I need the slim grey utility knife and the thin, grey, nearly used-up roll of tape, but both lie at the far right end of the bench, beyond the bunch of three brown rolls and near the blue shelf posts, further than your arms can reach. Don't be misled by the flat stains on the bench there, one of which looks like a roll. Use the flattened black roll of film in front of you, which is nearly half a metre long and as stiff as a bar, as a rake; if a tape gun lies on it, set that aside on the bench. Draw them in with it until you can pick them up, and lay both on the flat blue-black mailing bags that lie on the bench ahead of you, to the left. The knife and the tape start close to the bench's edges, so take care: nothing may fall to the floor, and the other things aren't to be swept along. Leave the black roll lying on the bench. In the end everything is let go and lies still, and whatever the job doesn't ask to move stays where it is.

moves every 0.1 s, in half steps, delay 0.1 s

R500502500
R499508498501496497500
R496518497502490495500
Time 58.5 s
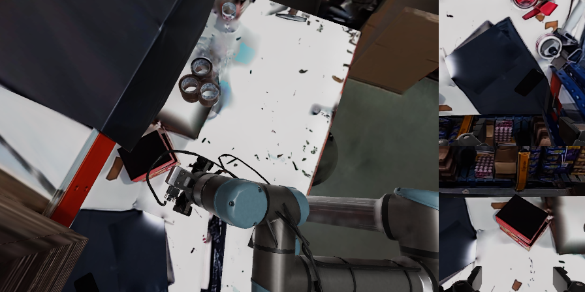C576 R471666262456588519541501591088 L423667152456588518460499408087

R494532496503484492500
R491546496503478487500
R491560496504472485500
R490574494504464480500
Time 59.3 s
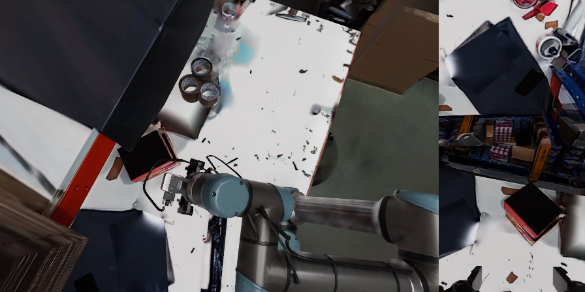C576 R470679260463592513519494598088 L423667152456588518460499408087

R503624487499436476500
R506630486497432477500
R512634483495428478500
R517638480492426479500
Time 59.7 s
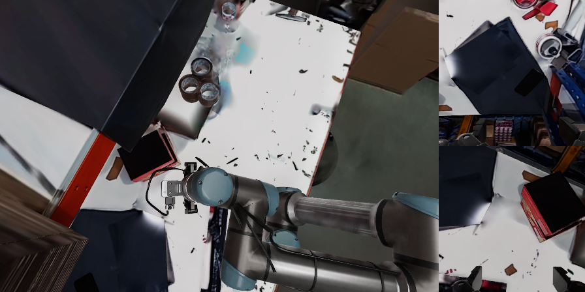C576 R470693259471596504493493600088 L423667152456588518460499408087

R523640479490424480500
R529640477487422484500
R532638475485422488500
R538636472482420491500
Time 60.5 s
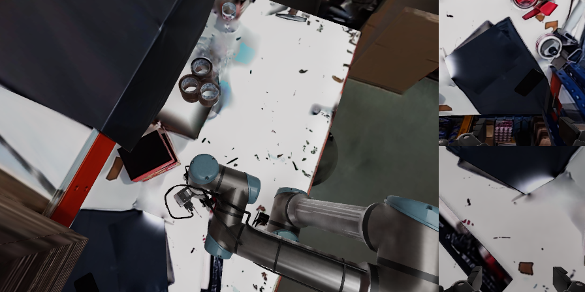C576 R477726253487597480434507575088 L423667152456588518460499408087

R554610461473430509500
R555602459472434512500
R555594459471438514500
R553586458472442516500
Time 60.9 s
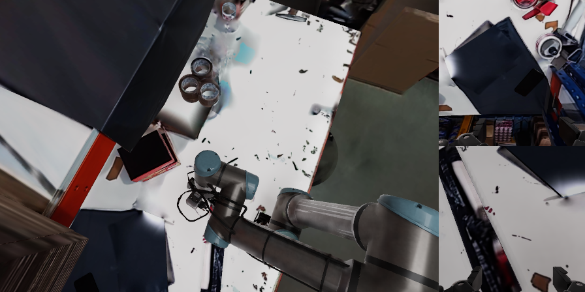C576 R483739248493594466415512551088 L423667152456588518460499408087

R551578459473446518500
R549570460474452520500
R546562461477456521500
R543554465479462520500
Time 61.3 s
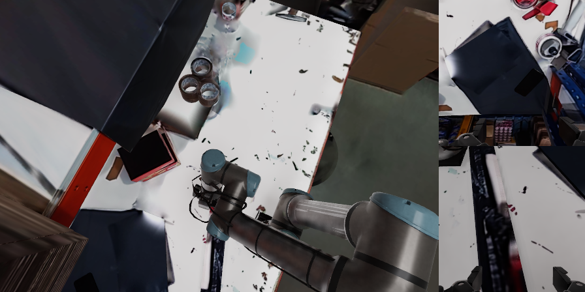C576 R489749243496589454405510529088 L423667152456588518460499408087

R538546468480466519500
R533538472484472517500
R528530475486476516500
R521522480488482513500
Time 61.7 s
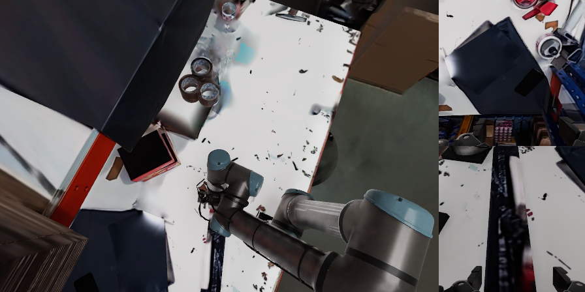C576 R494755239496584447401504514088 L423667152456588518460499408087

R517516485491488509500
R511510490494492505500
R506506495
R504504498
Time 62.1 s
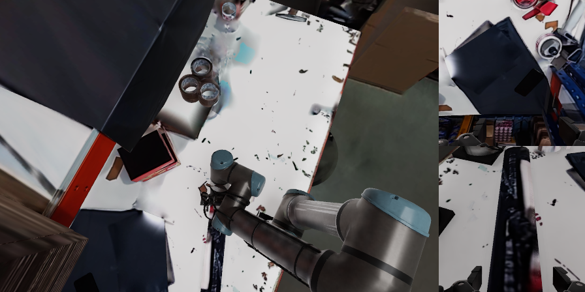C576 R496757237496582443400500507088 L423667152456588518460499408087

hold
hold
hold
hold
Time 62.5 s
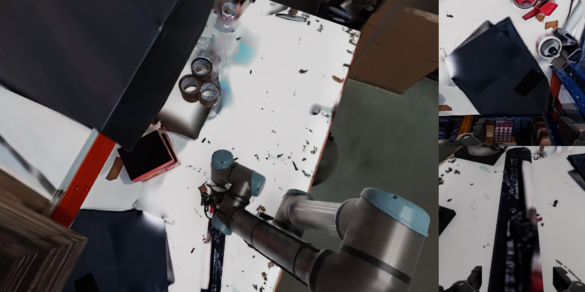C576 R497757237496582442400500506088 L423667152456588518460499408087

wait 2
R499510494
R498520487
R495528482500502500500
R496530479
R496532479
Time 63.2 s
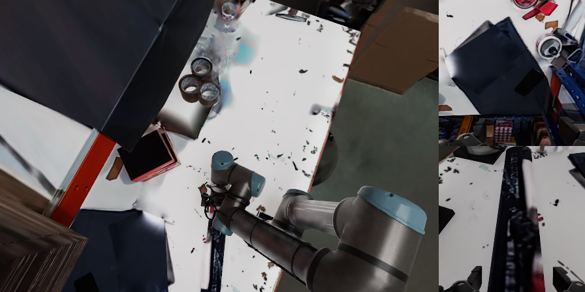C576 R497759236496582442400500507088 L423667152456588518460499408087

R497530481
R498528483500502500500
R496526484
R497524486
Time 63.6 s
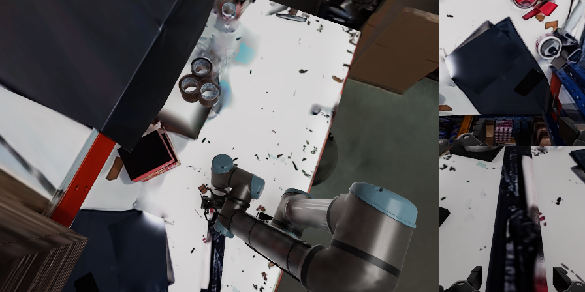C576 R496763234496582442400500507088 L423667152456588518460499408087

R497522486
R496518488
R497516490501502502500
R497514490
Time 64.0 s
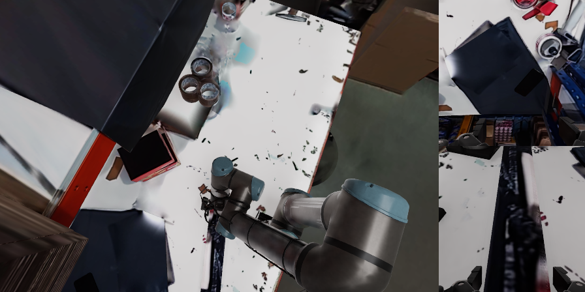C576 R496766232496582442400500508088 L423667152456588518460499408087

R498514492
R498512492
R498512492
R499510494
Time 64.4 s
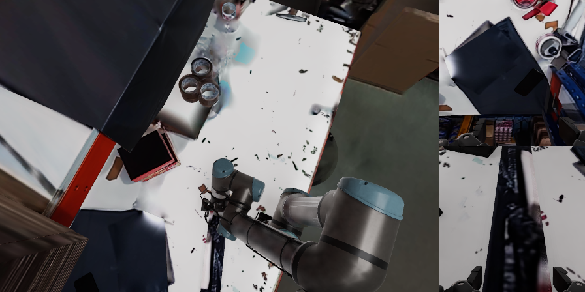C576 R496767231495582443400500509088 L423667152456588518460499408087

R499510494
R497508495
R497508495
R497508495
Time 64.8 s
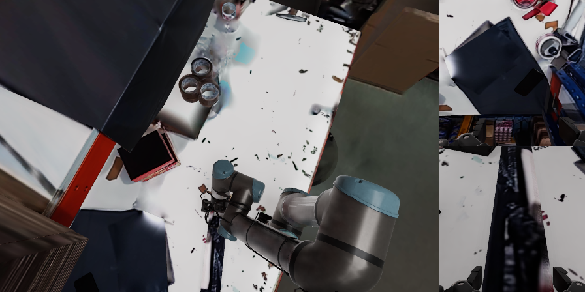C576 R496769231495582443400499509088 L423667152456588518460499408087

R497508495
R498508496
R500506496
R500506496
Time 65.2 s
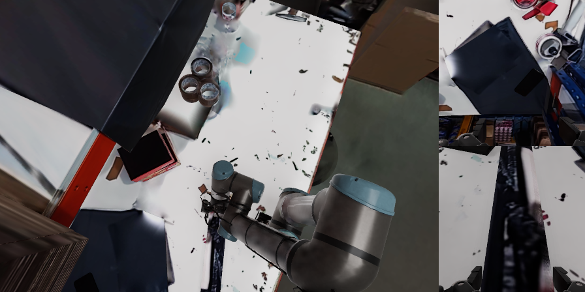C576 R496770230495582443400499509088 L423667152456588518460499408087

R500506496
R497506495502502499500
R497508495
R498506496
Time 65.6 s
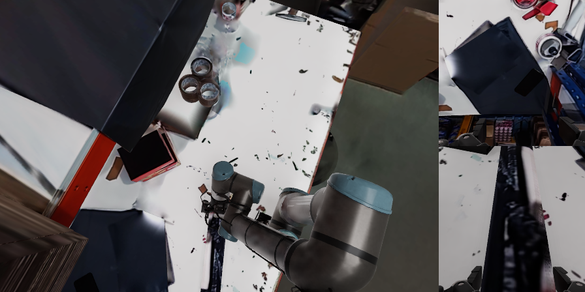C576 R496770229494582443400500509088 L423667152456588518460499408087

R499504498500500500460
R499502498500500500460
R500502500500500500460
hold
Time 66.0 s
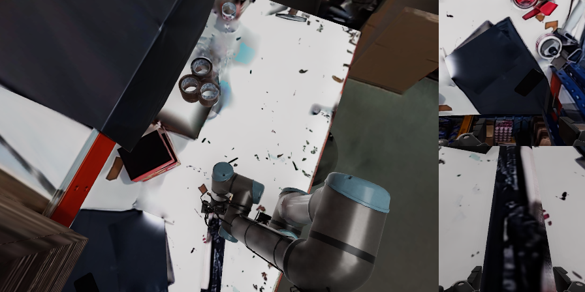C576 R496771229494582443400500510088 L423667152456588518460499408087

R500500500500500500460
R500500500500500500460
R500500500500500500460
R500500500500500500460
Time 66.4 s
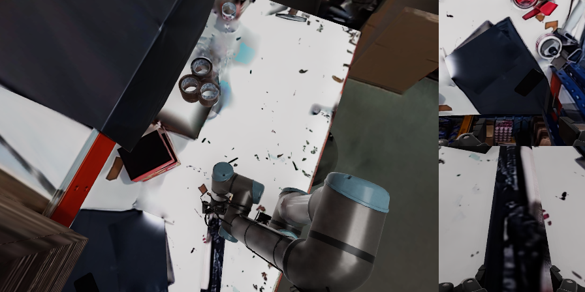C576 R496771229494582443400500510075 L423667152456588518460499408087

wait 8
R498494501
R493480504497502499490
R487458509496502500490
R477428516491504500490
R473396522487506502490
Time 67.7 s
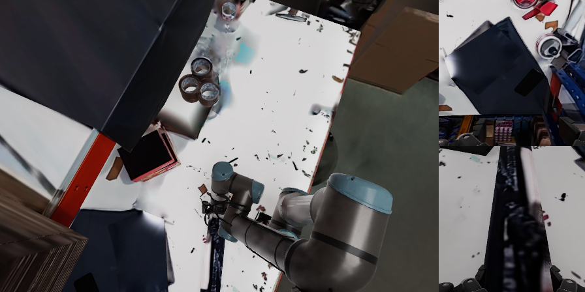C576 R496770229495582442400501510075 L423667152456588518460499408087

R474366524486508503490
R481338525484510504490
R490318521482512505490
R502308517482512505490
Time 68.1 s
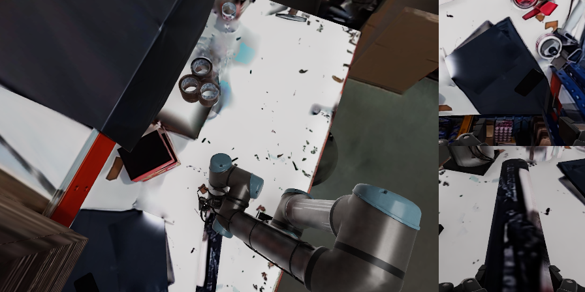C576 R493755232493578438401501513075 L423667152456588518460499408087

R513308509482512505490
R521320503485510505490
R523344497487508504490
R521380496491506504490
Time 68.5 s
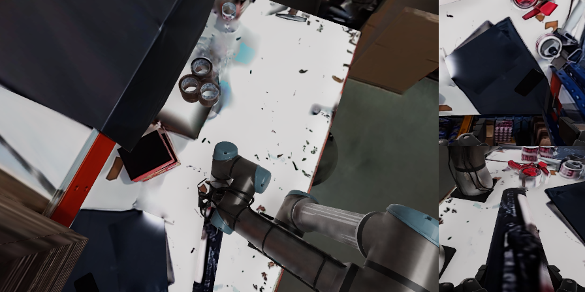C576 R494733233489573433402501517075 L423667152456588518460499408087

R513420496495504503490
R508450498
R504472498
R500484500
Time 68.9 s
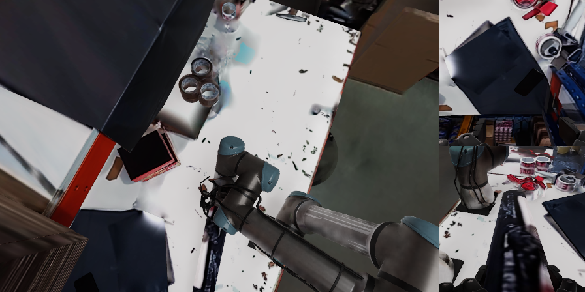C576 R496722233487571431402500519075 L423667152456588518460499408087

R500490500
R498494501
R498496501
hold
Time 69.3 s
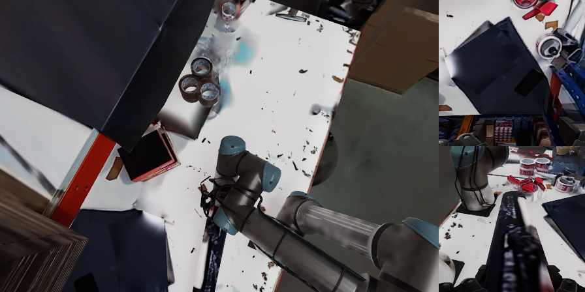C576 R496721233486571431402500519075 L423667152456588518460499408087

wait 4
R499498507500504500490
R497486526502512499490
R497470555502524499490
R495450592504540500490
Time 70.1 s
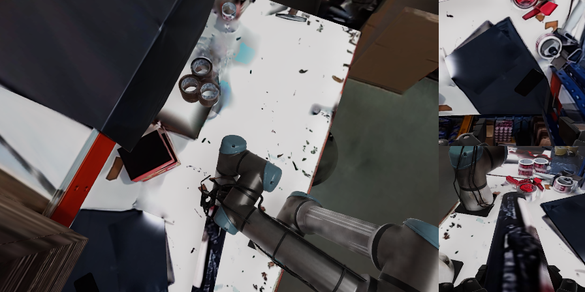C576 R496720234485571431402500521075 L423667152456588518460499408087

R503430631506556499490
R517410668508572498490
R542390698510586497490
R571374722512596496490
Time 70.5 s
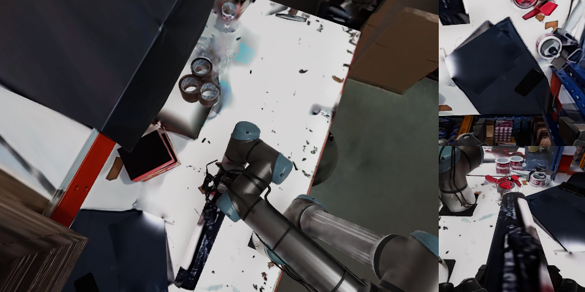C576 R495714245473572436407499537075 L423667152456588518460499408087

R566400675510576497490
R594392679510582497490
R624382680510586497490
R660368688510598497490
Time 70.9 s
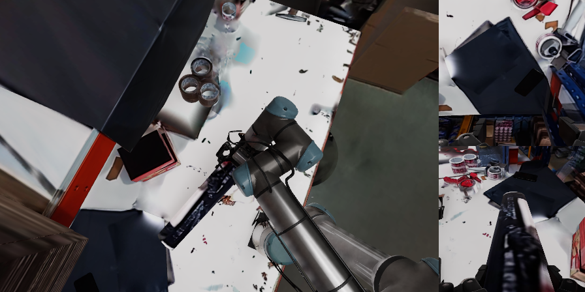C576 R502700269454575453426497567075 L423667152456588518460499408087

R636392646507578496490
R659388639507582496490
R676386622505582497490
R695380612507586496490
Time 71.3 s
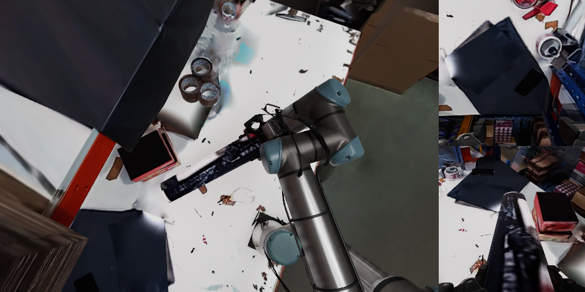C576 R520684291440577477458494591075 L423667152456588518460499408087

R658406584505568497490
R659410568505564497490
R649418551504558498490
R636426539504552498490
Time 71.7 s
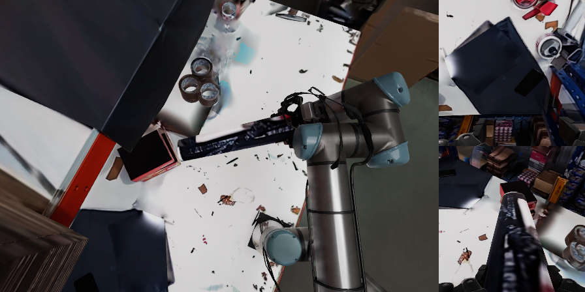C576 R540672303437578499488492599075 L423667152456588518460499408087

R610442528502542499490
R575462516502528499490
R547478508500516500490
R524490504500508500490
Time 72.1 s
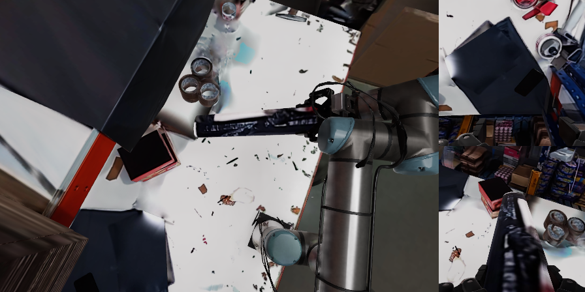C576 R554664307439578511506490599075 L423667152456588518460499408087

R512496501
R505498502
hold
hold
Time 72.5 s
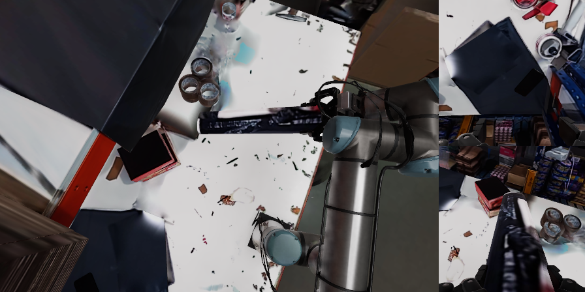C576 R556663307439578513509490599075 L423667152456588518460499408087

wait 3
R500502504
R502504521498504496490
R505506549497508495490
R507510586496514491490
R510516623494520487490
R509522661493528486490
R507530696492534484490
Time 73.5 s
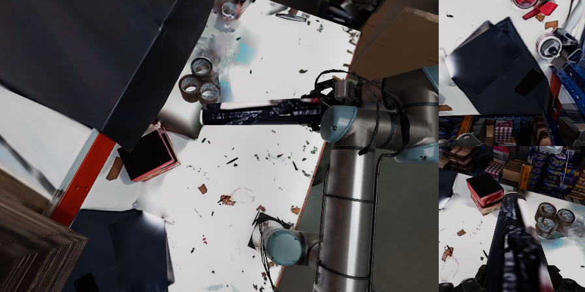C576 R557664316442580514514492599075 L423667152456588518460499408087

R500540728492540484490
R492550757492546484490
R491542704496538487490
R481550720496542488490
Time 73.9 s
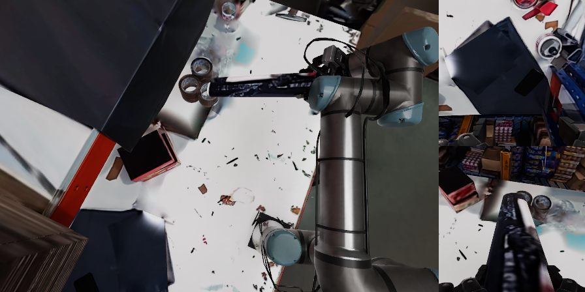C576 R558669342450584520529495596075 L423667152456588518460499408087

R471560736499546489490
R457574770503554492490
R462562718502544495490
R449572732505550497490
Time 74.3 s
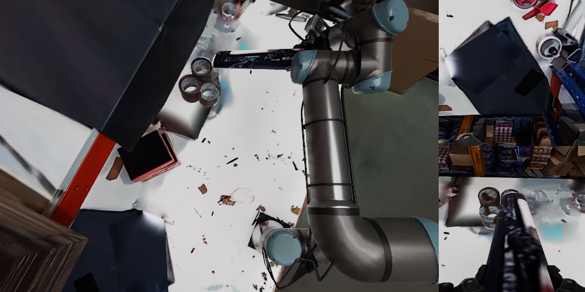C576 R555675370459587527546494589075 L423667152456588518460499408087

R437584740506554499490
R448568690507544501490
R433582706508548503490
R420592710511552508490
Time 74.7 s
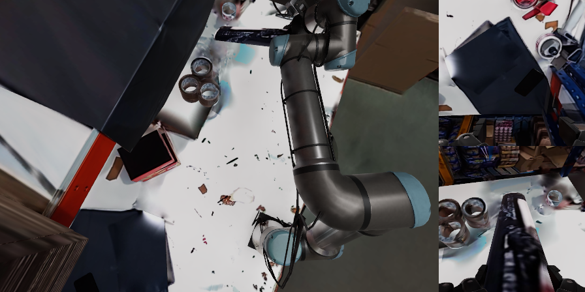C576 R549685397466587537563492577075 L423667152456588518460499408087

R405606725514558511490
R419586677512546510490
R413592674513548512490
R408594665514546515490
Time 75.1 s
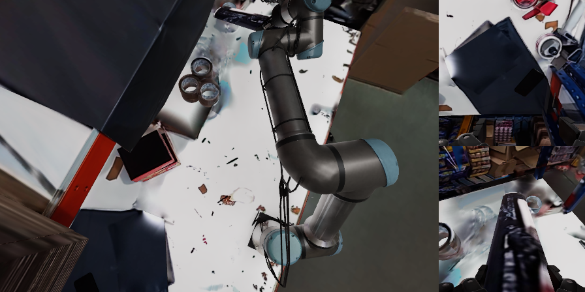C576 R539696421472584547578491562075 L423667152456588518460499408087

R400600662516548519490
R398604654517548521490
R402598634515544521490
R413588611514538520490
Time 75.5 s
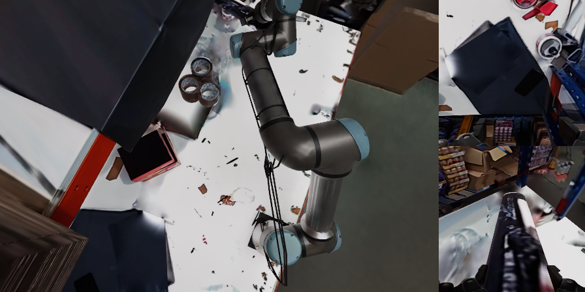C576 R528708440477579557589494545075 L423667152456588518460499408087

R428572588513532516490
R446552561509522513490
R466532539506514508490
R479518522504508504490
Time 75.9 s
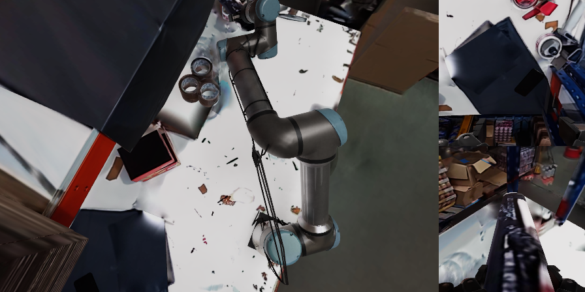C576 R520716451479575563594498533075 L423667152456588518460499408087

R490508512
R494502505
R497500504
hold
